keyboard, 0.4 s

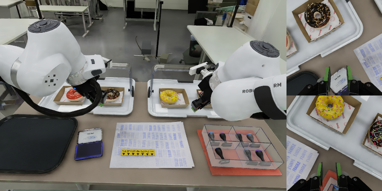R 240 460 497, -15 92 37, 87 -6 49, 30. L -169 438 492, 14 94 31, 91 0 -42, 37. Camera 573, 2 63 78, 100 -3 0

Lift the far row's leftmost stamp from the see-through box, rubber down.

R> d15 f1 s20 k6 e6 j2 x6 L> d31 r7 s34 k7 q4 l1
